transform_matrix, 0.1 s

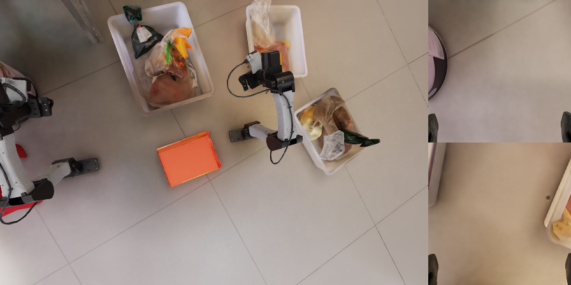R 250 -421 298, 42 7 -90, 32 -94 8, 98. L 267 429 302, 45 -10 -89, -19 -98 1, 94. Camera -19 -13 1220, 1 -20 -98, -20 -96 19
right matrix: 0.848 0.321 0.422 0.250 0.323 -0.944 0.071 -0.421 0.421 0.076 -0.904 0.298; gripper: 0.098
left matrix: 0.872 -0.190 0.452 0.267 -0.162 -0.982 -0.099 0.429 0.462 0.013 -0.887 0.302; gripper: 0.094

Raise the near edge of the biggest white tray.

right matrix: 0.751 0.488 0.445 0.227 0.511 -0.856 0.078 -0.390 0.419 0.169 -0.892 0.297
left matrix: 0.839 -0.265 0.475 0.261 -0.229 -0.964 -0.132 0.396 0.493 0.001 -0.870 0.301; gripper: 0.093
